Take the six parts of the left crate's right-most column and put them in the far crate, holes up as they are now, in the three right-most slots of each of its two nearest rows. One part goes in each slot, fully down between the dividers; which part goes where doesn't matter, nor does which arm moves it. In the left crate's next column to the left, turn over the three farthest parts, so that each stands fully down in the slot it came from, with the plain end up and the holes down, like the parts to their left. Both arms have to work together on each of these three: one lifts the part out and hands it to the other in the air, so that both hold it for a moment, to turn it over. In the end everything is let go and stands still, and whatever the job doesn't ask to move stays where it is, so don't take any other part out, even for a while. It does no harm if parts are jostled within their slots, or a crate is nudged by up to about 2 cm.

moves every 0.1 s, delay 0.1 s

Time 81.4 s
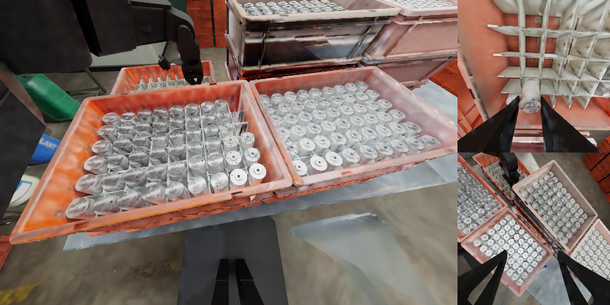C560 R569484332467583545554478581083e631477257 L469584374500600500481500598034e437508313

L499510499
L499509499
L499510500
L500510500e500511501
L499510499e499511501
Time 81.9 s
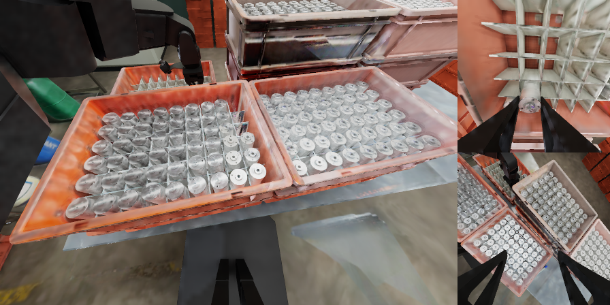C560 R569484332467583545554478581083e631477257 L468587374499600501481499598034e438510314

L501510498
L498509500
L498508500
L499509500
L500510499
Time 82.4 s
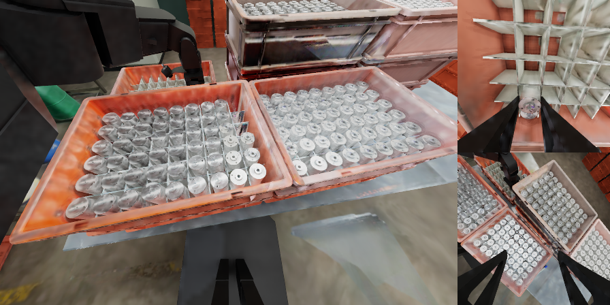C560 R569484332467583545554478581083e631477257 L468590374499600500480500598034e438513314

L500509499
L500507499
L499504499
L499503500
L499503499
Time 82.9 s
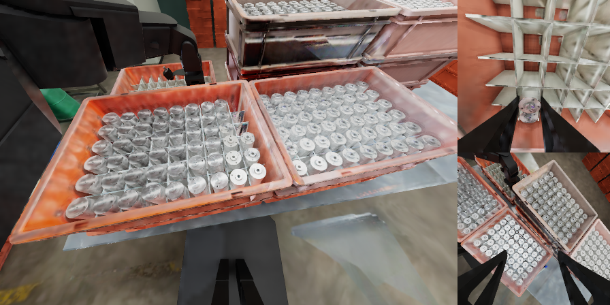C560 R569484332467583545554478581083e631477257 L469592375499600500480500598034e438514314

L499503499
L499503499
L499502499
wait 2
L500501500500500500514
L499501500500500500505
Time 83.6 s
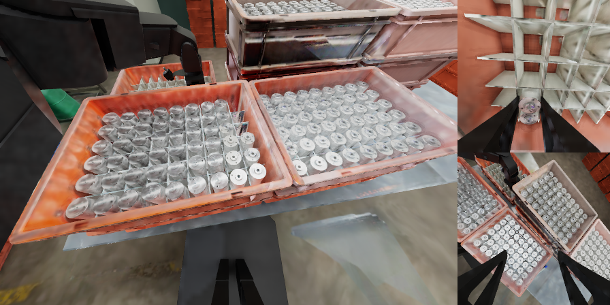C560 R569484332467583545554478581083e631477257 L468593374500600500480500598034e438514314

L499499500
L499497500
L500481500
L500465500
L500444503
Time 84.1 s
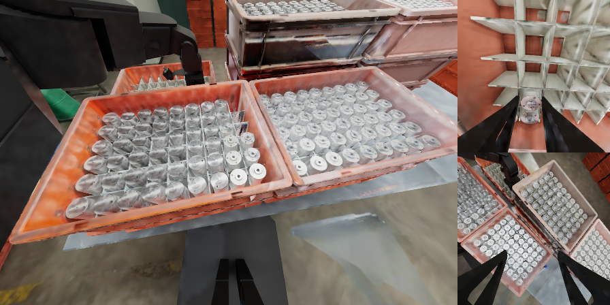C560 R569484332467583545554478581083e631477257 L469591374499600499480501598038e438512314

L500433503
L498433501
L500435499
L506441486e495454485
L511446476e490450480
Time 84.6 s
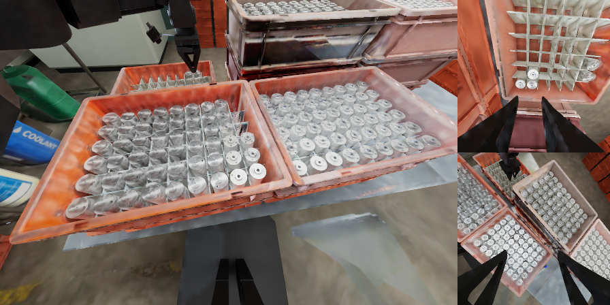C560 R569484332467583545554478581083e631477257 L471562373501600499479501598038e436497311

L508465465501503504500
L513486461
L514499457497503501500
L509500469498503501500
L509495471
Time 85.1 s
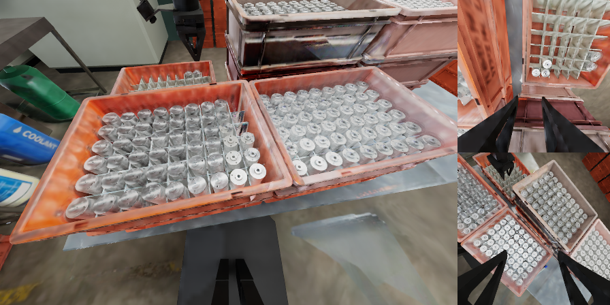C560 R569484332467583545554478581083e631477257 L477550360500600500479500598038e430482303

L511497468
L513499460
L509499470
L508500469
L509499467
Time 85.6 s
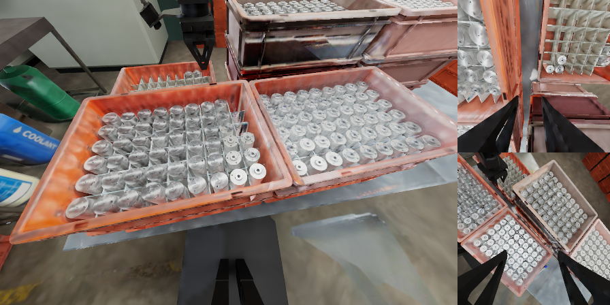C560 R569484332467583545554478581083e631477257 L484549347500600501480499598038e428477300

L513498460
L509498470
L509499470
L512498467
L515497459
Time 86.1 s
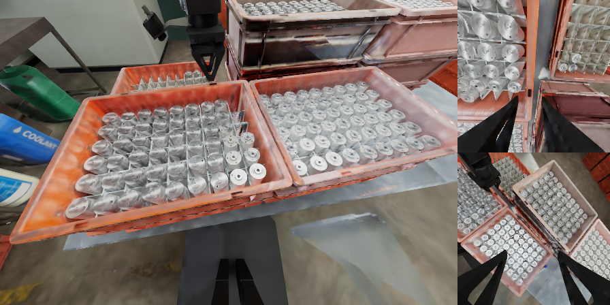C560 R569484332467583545554478581083e631477257 L489549335500600500478500598038e427473297

L510497470
L510498470
L515497467
L519496458500503500500
L514497468500504500500
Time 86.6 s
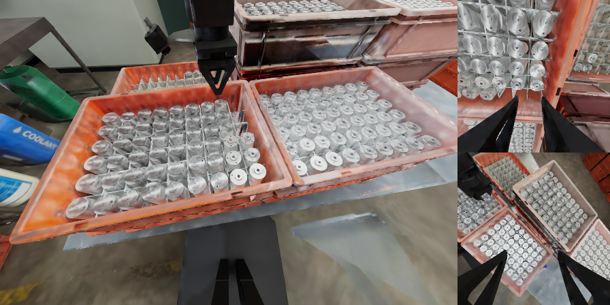C560 R569484332467583545554478581083e631477257 L495550321500600500476500597038e428469295

L512498469500504501500
L514498467
L517496459501504500500e513489496
L511497469501504500500e508493497
L509505471500503500500
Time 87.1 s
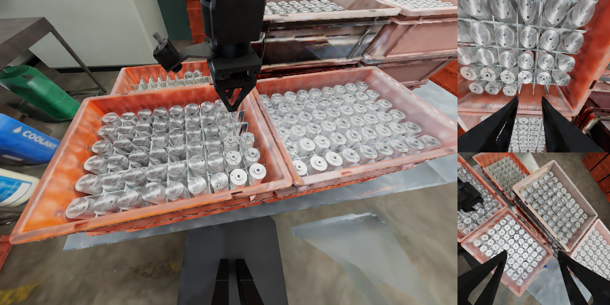C560 R569484332467583545554478581083e631477257 L502549307500600500477500597038e434465294

L510510474
L510511470500504501500
L507509475499503501500
L503505483
L501508490
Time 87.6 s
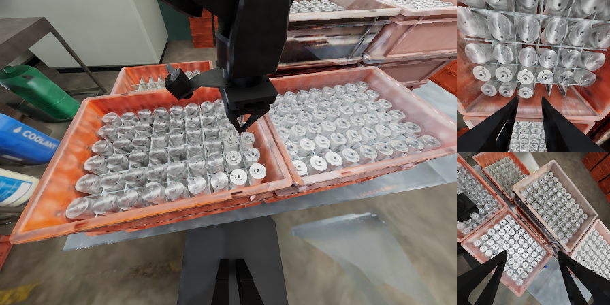C560 R569484332467583545554478581083e631477257 L507553298500600500478500597038e439464295

L500510494
L498513494
L498513494
L497513494
L497513494
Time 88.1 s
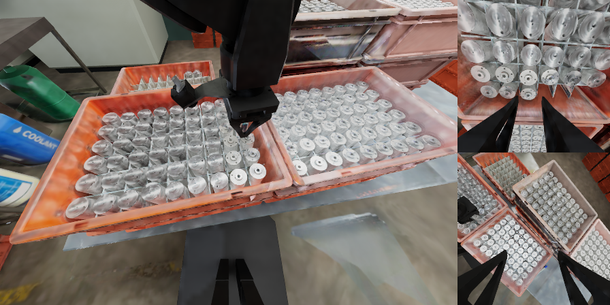C560 R569484332467583545554478581083e631477257 L508556297502600501478500598038e441466296

L496513494
L496512495
L496509495e499509506
L497506495e499508505
L498504493
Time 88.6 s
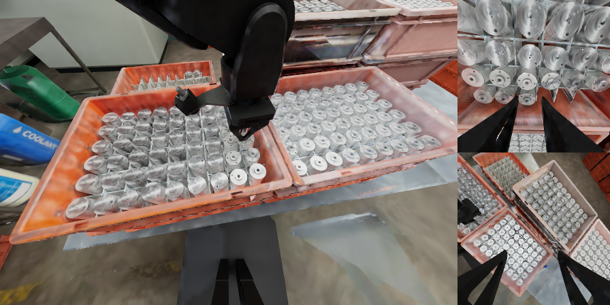C560 R569484332467583545554478581083e631477257 L508560297501600501478499598038e442468298

L498501495
L498501495
L498501495
L499501496
L500501498
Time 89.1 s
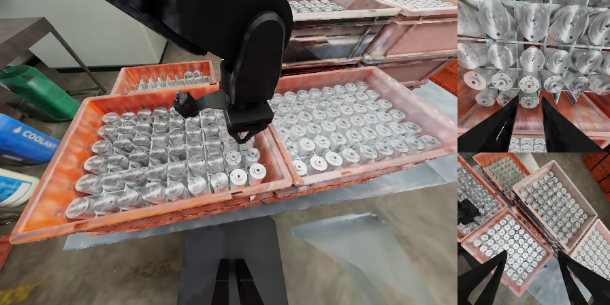C560 R569484332467583545554478581083e631477257 L507560296500600500479500598038e442469299

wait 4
L499505500
L498510500
L498512500
L498512500
L499511502
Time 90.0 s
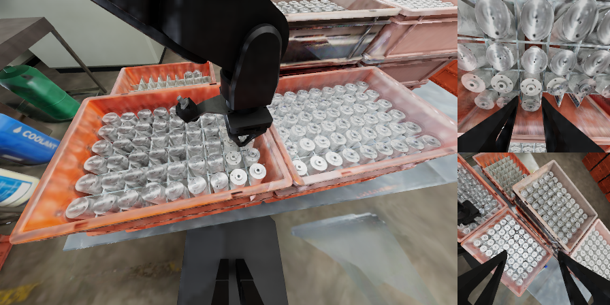C560 R569484332467583545554478581083e631477257 L507562296501600500479501598038e442471300

L500510501
L504508502e505510507
L506506504e506510507
L508504503
L510500505
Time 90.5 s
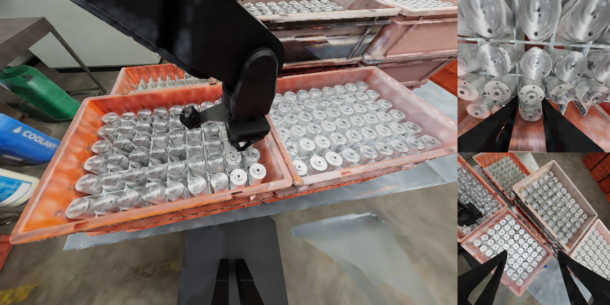C560 R569484332467583545554478581083e631477257 L508566295500600498480502598038e444474303

L511499506
L511499505
L509500505
L506500505
L504500504
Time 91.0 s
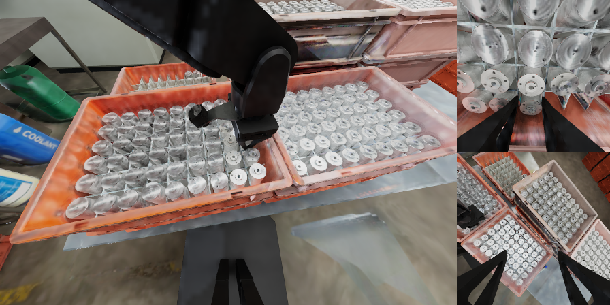C560 R569484332467583545554478581083e631477257 L511566296500600499480501598038e447474303

L503500504
L503500503
L503500503
L502500503
L501500502
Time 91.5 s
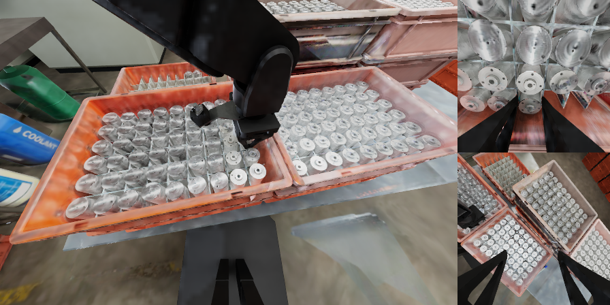C560 R569484332467583545554478581083e631477257 L512566297500600500480500598038e447474303

hold
hold
hold
L500500500500500500479
L500500500500500500479
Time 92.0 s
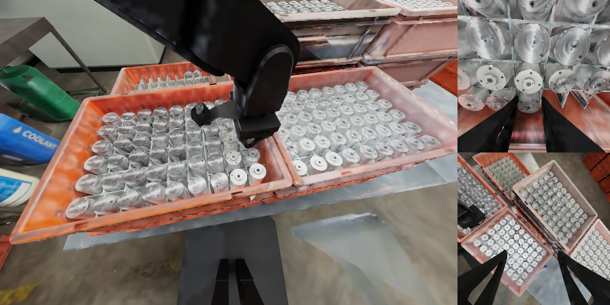C560 R569484332467583545554478581083e631477257 L512566297500600500479500598036e447474303

L500500500500500500484
L500500500500500500484
L500493500500500500484
L500486500
L501467502
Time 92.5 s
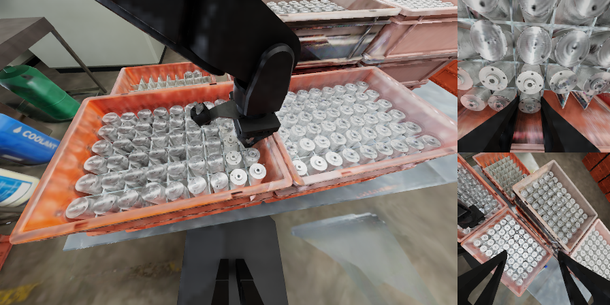C560 R569484332467583545554478581083e631477257 L512566297499600499479501598034e447473302

L501451503
L501438504504501498490
L501436504503500498490
L495440514504499498490
L489444525506499498490
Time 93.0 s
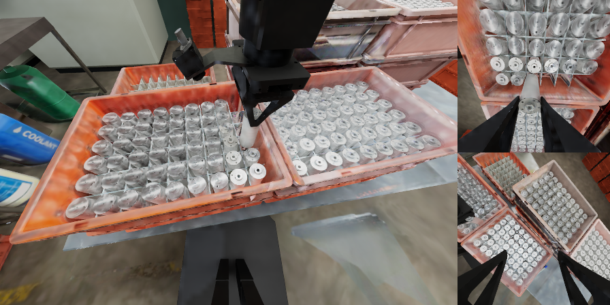C560 R569484332467583545554478581083e631477257 L511543296497600497482503598034e441464294

L483463536506497497490e478481475
L483478538506497497490e484485480
L476490540505496501490
L483494527503497500490
L484496526502496499490e494494491
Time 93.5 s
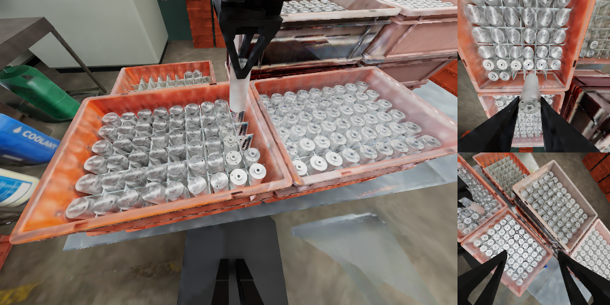C560 R569484332467583545554478581083e631477257 L505531309499600503483497598034e433458287

L480499529502498500490e496495492
L474496538504496501490
L483492528504496499490
L483495527503497499490
L480499529503499501490
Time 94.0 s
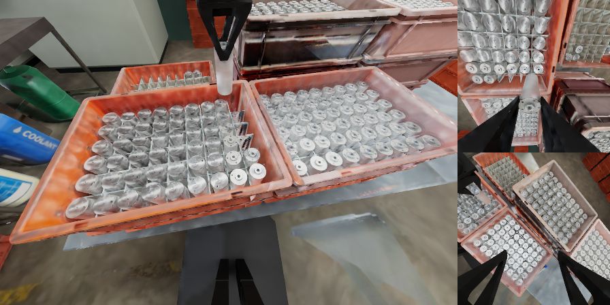C560 R569484332467583545554478581083e631477257 L498530320499600506482494598034e430458286

L474500537503496500490e491506502
L481500527502496499490e494503500
L481499526502496499490
L479499530502499500490
L475499537503497500490
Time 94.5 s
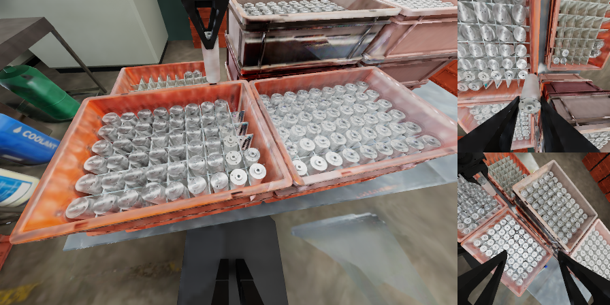C560 R569484332467583545554478581083e631477257 L490530332498600509484490598034e428460287

L480500527502496499490
L481500525502497499490
L478500529502498500490
L474502537503496500490
L479501527502496500490
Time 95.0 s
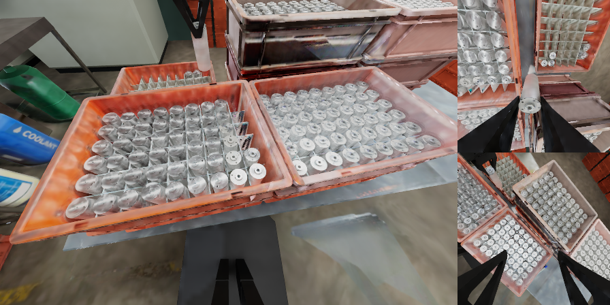C560 R569484332467583545554478581083e631477257 L483531345498599513484487598034e426465291

L481507523500497499490
L479513525499499499490
L475520531498497499490
L482513522499496500490
L487517515497497500490
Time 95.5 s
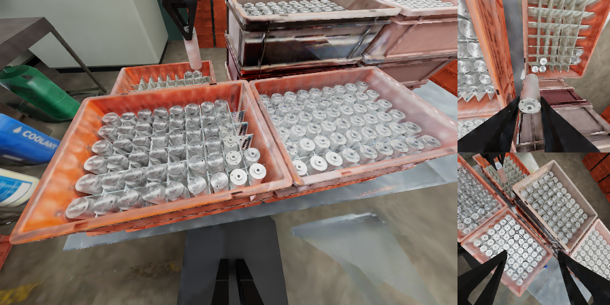C560 R569484332467583545554478581083e631477257 L475536357498599511483489598034e426472296

L490525511495499499490
L489536514494498499490
L494526508496499500490
L496522505498499500490
L497525503498500500490
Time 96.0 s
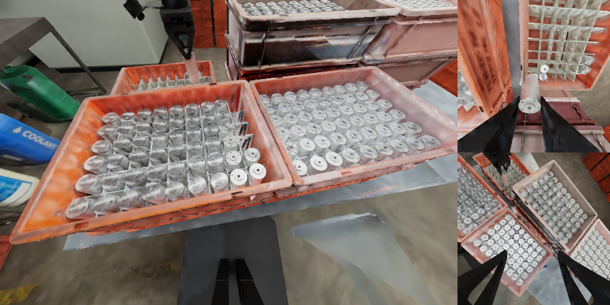C560 R569484332467583545554478581083e631477257 L471549361499600503481497598034e427481302

L497535502496500500490e497526511
L499529500497500500490e497522509
L502521500
L499512502
L500515500
